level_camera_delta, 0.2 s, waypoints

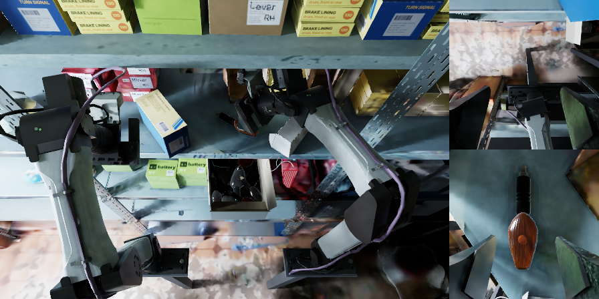R 70 605 482, -63 63 45, 59 1 81, 71. L -249 543 304, 2 88 47, 100 -1 -1, 87. Camera 679, 1 85 52, 100 -1 0

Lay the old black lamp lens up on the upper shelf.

R493510502494500491499
